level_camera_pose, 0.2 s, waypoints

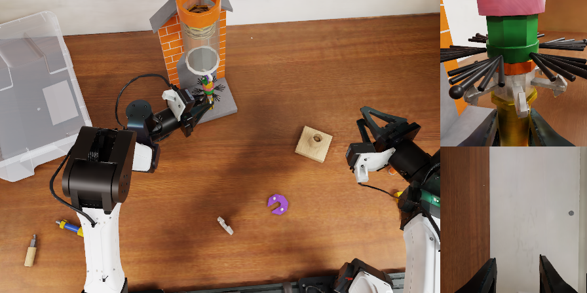R 290 652 318, -47 24 85, -4 -97 26, 31. L -30 811 443, 85 4 52, 52 1 -85, 21. Camera 893, 0 93 37, 100 0 0
R572663330453524585496403526031 L493703361585504552552501415021

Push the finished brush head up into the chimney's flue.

R572663330453525585497404526031 L491705364585505552552500415010
